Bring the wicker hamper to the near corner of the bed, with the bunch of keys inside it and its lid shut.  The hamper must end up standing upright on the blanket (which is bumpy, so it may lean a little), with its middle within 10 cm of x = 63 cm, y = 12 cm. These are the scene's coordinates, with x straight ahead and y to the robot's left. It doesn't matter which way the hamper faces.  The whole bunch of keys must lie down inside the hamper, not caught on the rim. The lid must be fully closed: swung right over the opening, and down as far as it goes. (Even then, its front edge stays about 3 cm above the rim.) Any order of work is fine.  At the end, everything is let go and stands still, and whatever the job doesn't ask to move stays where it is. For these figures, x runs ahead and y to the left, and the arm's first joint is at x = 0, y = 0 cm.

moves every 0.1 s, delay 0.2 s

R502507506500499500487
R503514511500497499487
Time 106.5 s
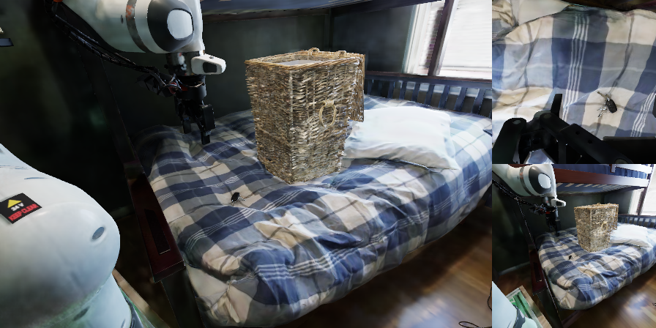C527 R461559403492599506434490574087e433452291

R506526522500494499490
R509536532500492498500
R512548544499489498500
R514557553499486498500
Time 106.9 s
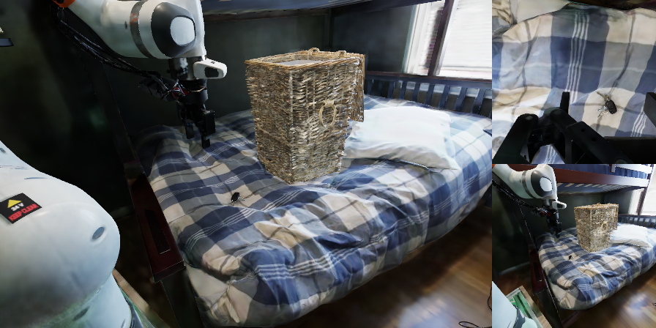C527 R462564405492599506432490572076e436452297

R516564561498485498500
R517568565498484498500
R517570567499484498500
R517570568499484498500
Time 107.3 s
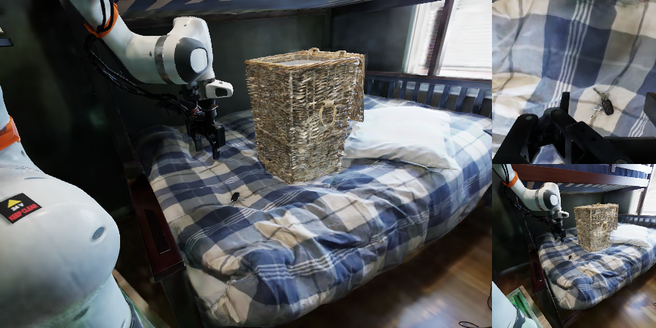C527 R465581418495600504423494563076e446455315

R516570568499484499500
R517569569499484498500
R519568568500485498500
R520566566500485497500
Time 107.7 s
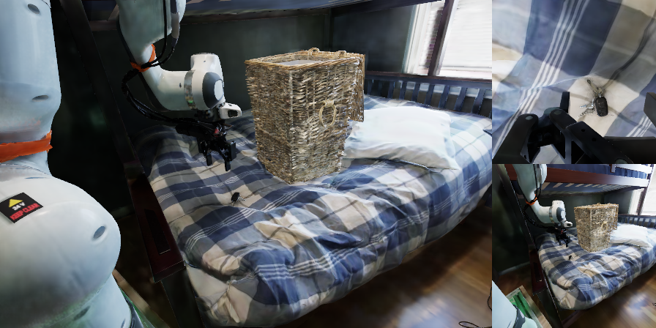C527 R469603436496600501413496549076e458469339

R518558559500487497500
R517551553500488497500
R514538543501490497500
R513528535500492497500
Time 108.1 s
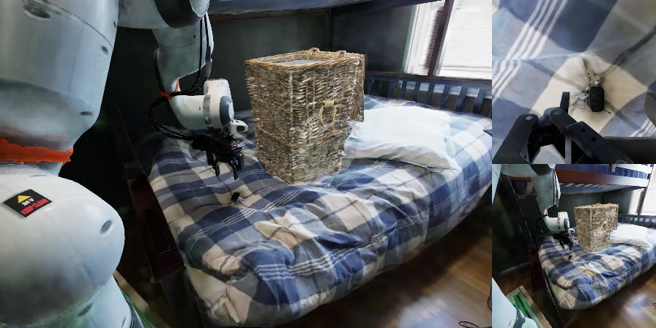C527 R472618449497600500408498540076e464482352

R511516524500494498500
R509507516500496498500
R508501509499497498500
R507498505499498498500
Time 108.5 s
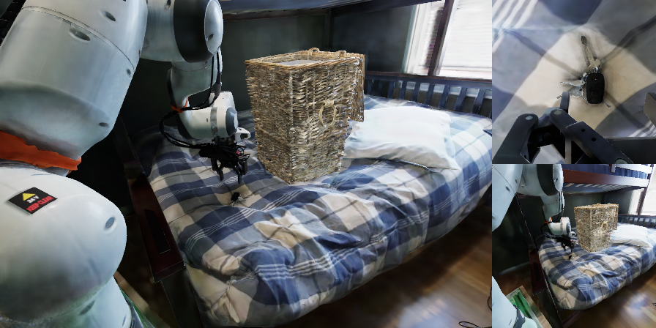C527 R474626456498600501406497535076e465491359

R506497503499498498500
R506497502499498498500
R505498501
R503499501
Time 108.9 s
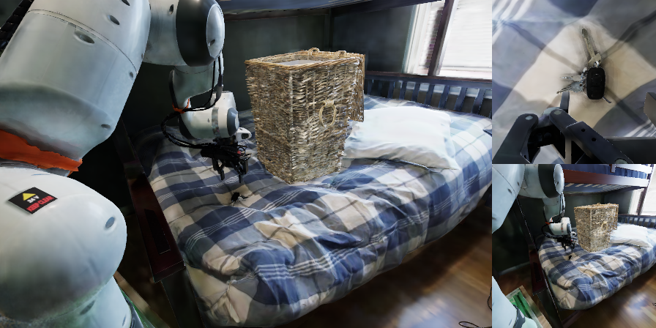C527 R475626457498600501406498534076e465492360

hold
hold
hold
hold
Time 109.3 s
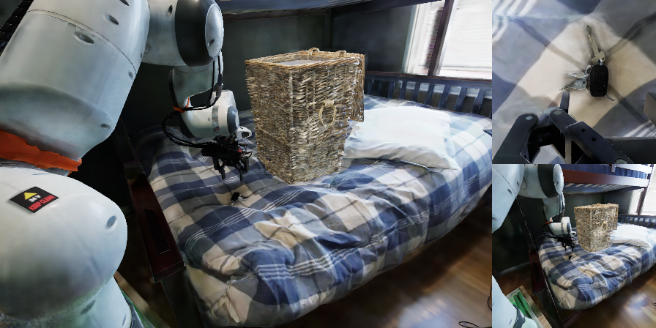C527 R475626458499600500406499533076e465493360

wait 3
R500515501500500500495
R500530502500500500495
R500532503
R500540506
R500543509
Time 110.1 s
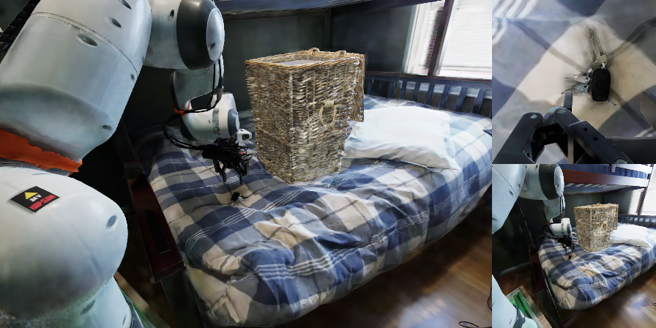C527 R475632456499600498406500533070e465497362

R500535510
R500535510
R500533511503501500500
R500527511503501499500
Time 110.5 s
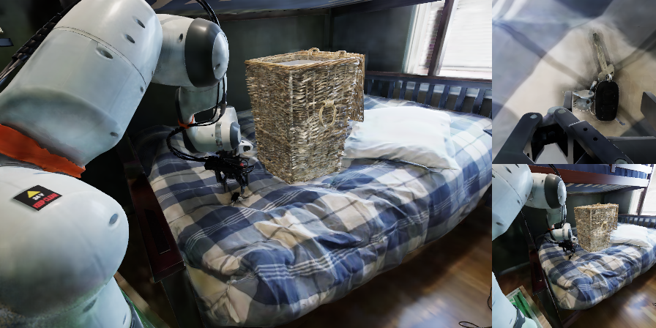C527 R475643457499600498406500533070e466504365

R500523510503501499500
R500514509503501499460
R500507508503502500460
R500504507503502500460
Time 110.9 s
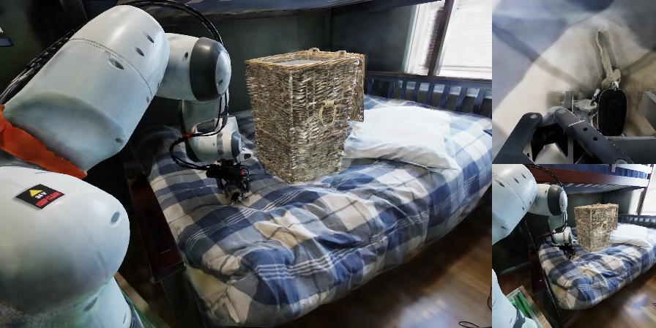C527 R475649457500600498405501532068e466508367

R497506505503502501460
R494507504502502501460
R491508504502502501460
R492508503502502501460
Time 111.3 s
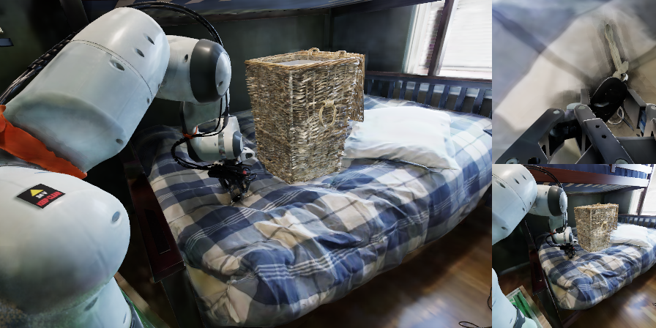C527 R477648458501600498405501533041e466509367

R492508503502502501460
R490497502502501501490
R488487502502500501490
R484470501502498501490
R482454500501497501490
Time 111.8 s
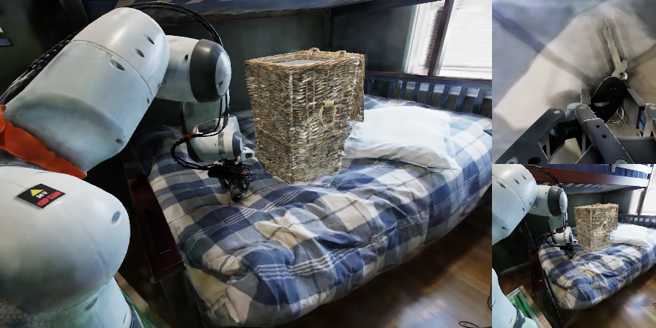C527 R477648459501600499405501533040e465508367

R481436496501496501490
R484424490499495501468
R479421482498493500475
R472423478497492500480
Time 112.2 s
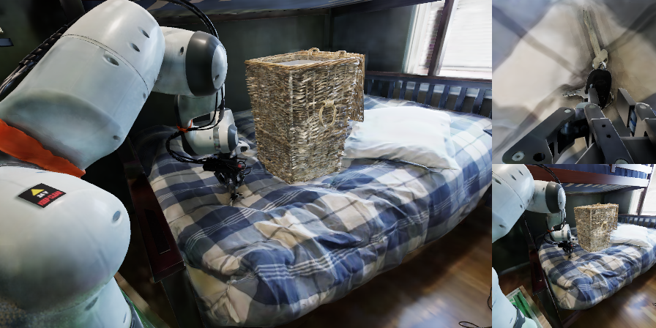C527 R471637463500600502404499530020e463503366

R500500500500500500490
R500500500500500500500
R506513499
R505505501
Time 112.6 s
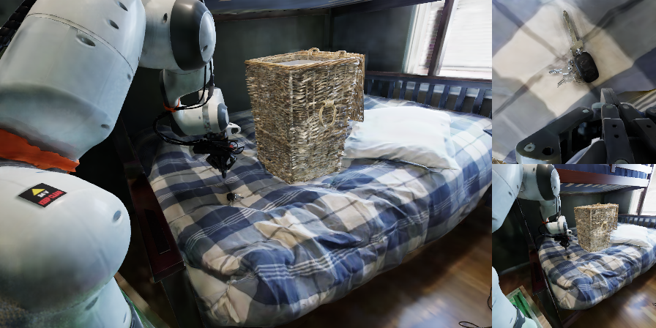C527 R467625464501600502403500525000e461494362

R504497503
R505493503
R504493502
R504493501
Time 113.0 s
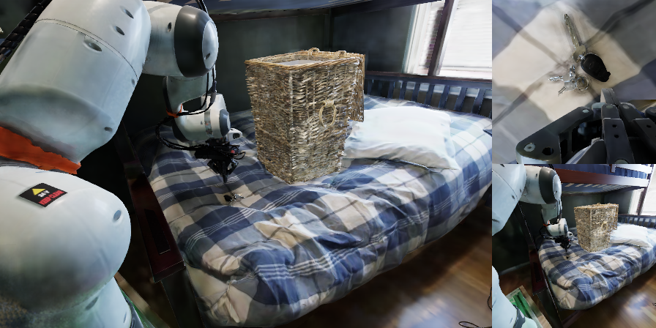C527 R467628464500600502403500526000e462497363

R504494501
R503495499
R502496498
R500496498
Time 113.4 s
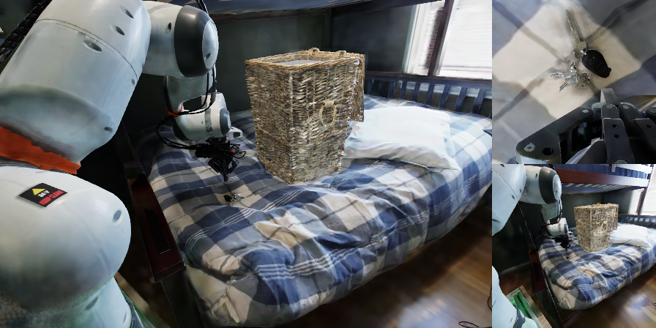C527 R468627464501600503403500526000e462497363

R499497498
R499498497
R499499497
R499500496
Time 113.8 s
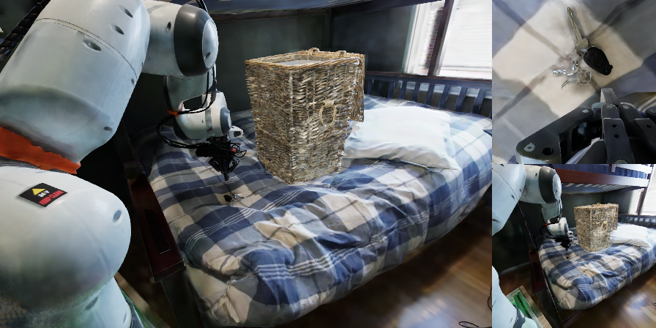C527 R468627465501600503404500527000e462496363

R499500496
R499500497
R500500498
hold
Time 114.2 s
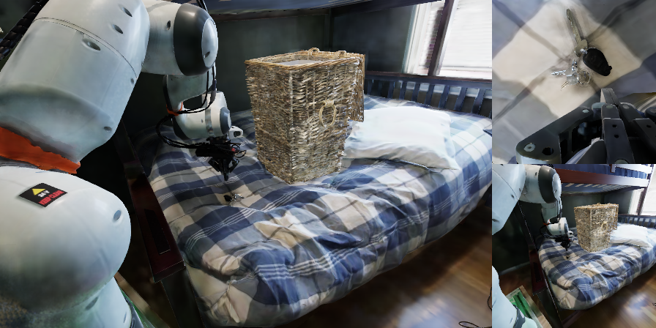C527 R468627464500600503404500526000e462496363

hold
hold
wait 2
R499503500500495500540
R499506499500491500540
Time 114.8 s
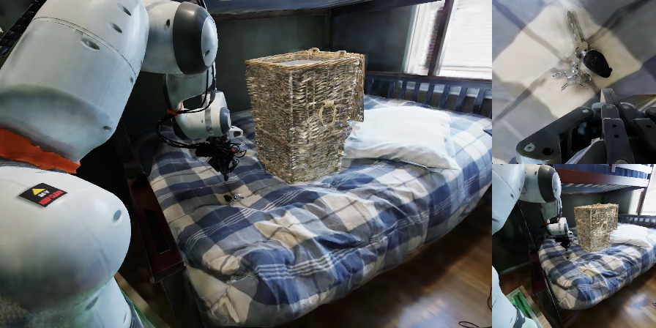C527 R468627464501600503403500526000e462496363

R499511499500485500540
R499515499500480500540
R499518500500477500530
R499521501500476500521
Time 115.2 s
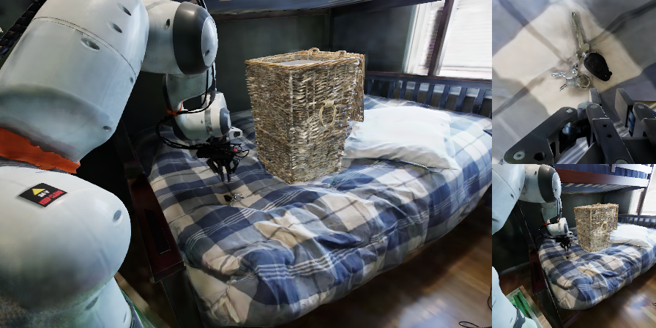C527 R467628462500600502401500514033e462496363

R499523502500475500511
R498524503500474501500
R498523504500474501500
R499523505501474501500
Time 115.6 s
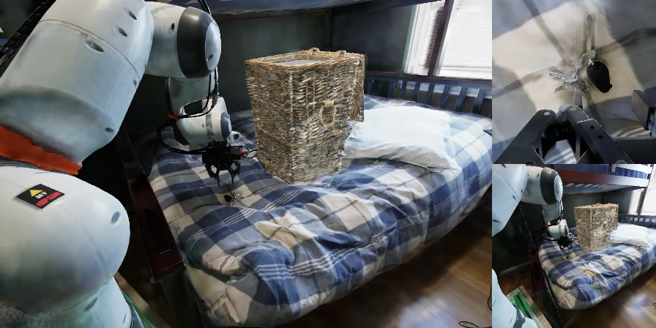C527 R467632460500600500401500489054e463498363

R500522507501475501500
R500523508501475500500
R500525509501476500500
R500527510501477501500
